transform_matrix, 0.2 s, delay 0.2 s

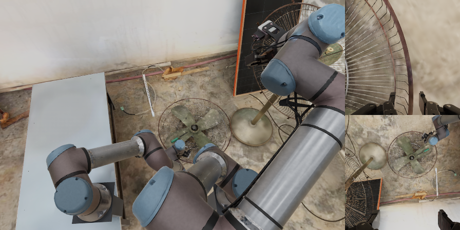R 372 -368 809, 48 -2 -88, 0 100 -2, 88. L 405 -116 -337, 1 0 -100, -86 51 -1, 40. Camera -112 -28 1339, 49 -3 -87, -5 -100 0
right matrix: -0.878 0.001 0.479 0.372 -0.008 1.000 -0.016 -0.368 -0.479 -0.018 -0.877 0.809; gripper: 0.088
left matrix: -0.510 -0.860 0.006 0.405 -0.860 0.510 -0.003 -0.116 -0.001 -0.007 -1.000 -0.337; gripper: 0.040

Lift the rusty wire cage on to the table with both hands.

left matrix: -0.510 -0.860 0.006 0.405 -0.860 0.510 -0.002 -0.117 -0.001 -0.006 -1.000 -0.349; gripper: 0.039
